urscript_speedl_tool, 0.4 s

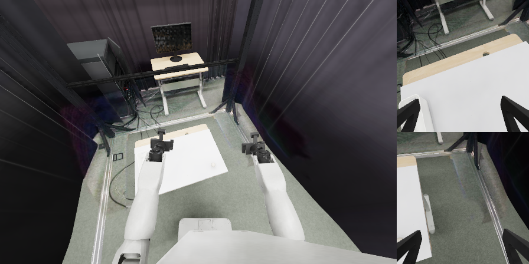R 343 742 421, 7 65 76, 99 -13 1, 90. L -229 714 434, -7 60 80, 99 14 -1, 89. Base. Camera 1139, 0 82 58, 100 0 0

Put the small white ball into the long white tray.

speedl(in_tool([0.000, 0.000, 0.000, 0.00, 0.00, 0.00]), a=5) # right
rq_move(2) # right
speedl(in_tool([0.000, 0.000, 0.000, 0.00, 0.00, 0.00]), a=5) # left
rq_move(3) # left
set_base([0.048, -0.010, -0.049])
